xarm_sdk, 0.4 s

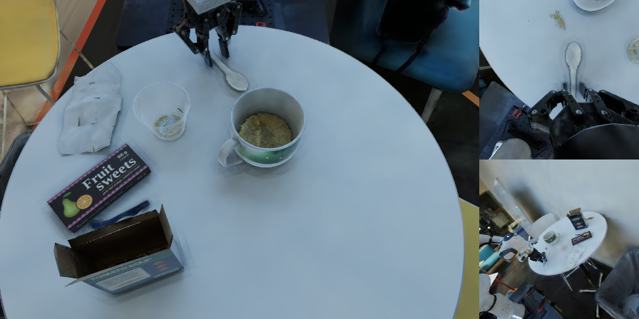R 398 -10 15, 21 15 -97, 57 -82 -1, 35. Camera 903 33 541, -46 1 -89, 0 100 0
arm.set_servo_cartesian([398.2, -9.9, 14.8, -179.7, -14.9, 34.5])
arm.set_gripper_position(342)

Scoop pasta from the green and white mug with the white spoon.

arm.set_servo_cartesian([398.5, -11.7, 7.3, -180.0, -15.0, 36.0])
arm.set_gripper_position(340)
